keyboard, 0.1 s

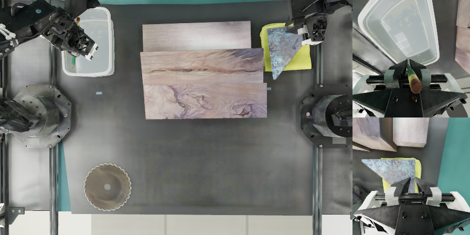R 329 799 271, -34 94 -4, -11 0 99, 15. L -305 757 189, -8 98 -16, 90 0 -44, 4. Camera 857, -2 100 -1, 100 2 0

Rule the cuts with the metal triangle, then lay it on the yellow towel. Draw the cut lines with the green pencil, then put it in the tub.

R> f4 w1 x15 L> f12 x4
